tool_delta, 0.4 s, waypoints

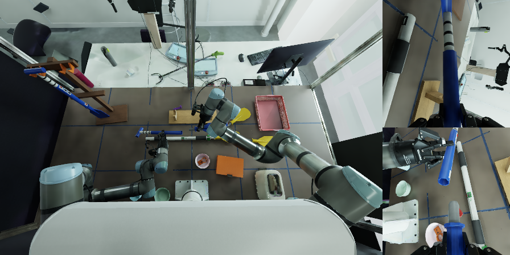R 47 991 322, -30 88 -37, 13 42 90, 27. L -214 1071 313, -9 49 87, -27 -85 46, 29. Camera 1276, -1 95 32, 100 1 0

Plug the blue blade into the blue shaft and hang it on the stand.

R536497521500500500474 L500500500500500500471
